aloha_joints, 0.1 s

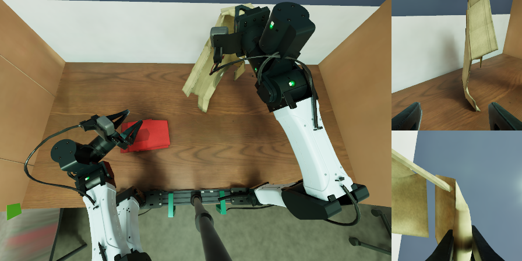R joints 22 92 105 -18 9 -101, 472 -105 507, 98 15 -9, 6 22 97, 12. L joints 28 46 26 20 71 0, 269 215 310, 75 -66 -3, -66 -75 1, 55. Camera 65 30 785, 32 -4 -95, -3 -100 4
[0.483, 0.809, 0.461, 0.342, 1.238, -0.006, 0.55, 0.377, 1.608, 1.837, -0.311, 0.154, -1.761, 0.12]

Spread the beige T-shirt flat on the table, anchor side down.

[0.483, 0.809, 0.461, 0.342, 1.238, -0.006, 0.55, 0.377, 1.608, 1.837, -0.311, 0.154, -1.761, 0.00]
